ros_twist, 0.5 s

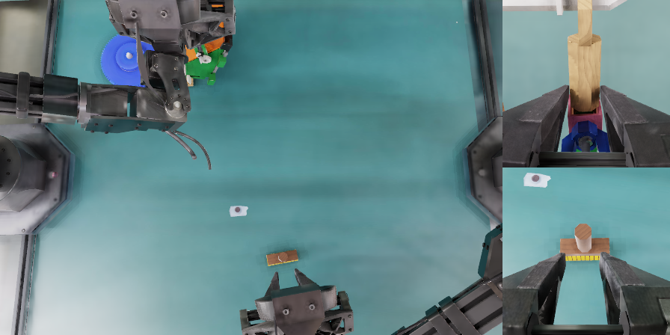R -173 -30 99, 70 13 -70, 17 -98 -1, 25. L 232 112 311, 100 -1 4, -1 -100 0, 21. Camera -156 -7 792, 22 4 -97, 0 -100 -5

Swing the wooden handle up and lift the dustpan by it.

right_twist: {linear: {x: 0.000, y: 0.000, z: 0.000}, angular: {x: 0.00, y: 0.00, z: 0.00}}
right_gripper: {position: 0.026}
left_twist: {linear: {x: 0.000, y: 0.001, z: 0.002}, angular: {x: 0.00, y: 0.01, z: -0.02}}
left_gripper: {position: 0.036}
